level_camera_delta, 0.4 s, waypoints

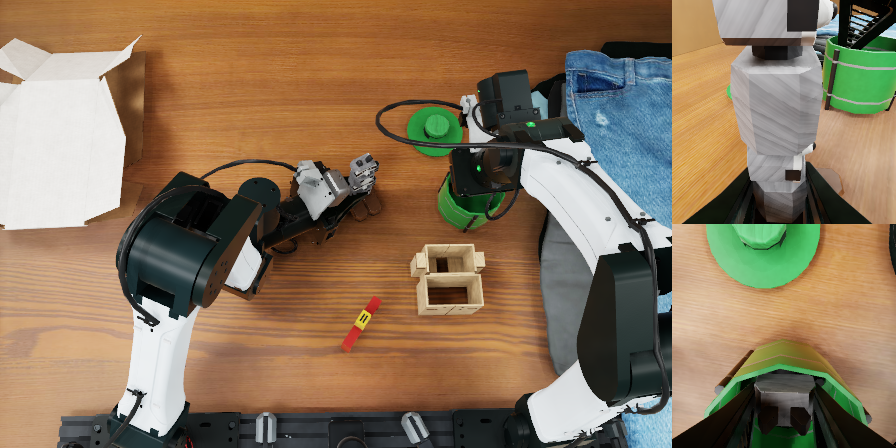R 227 794 349, -4 96 27, 99 0 14, 33. L 52 826 339, 86 18 48, 49 1 -87, 27. Camera 866, 2 95 32, 100 -2 0

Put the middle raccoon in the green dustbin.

R500500499500500500515 L500500500501500500494
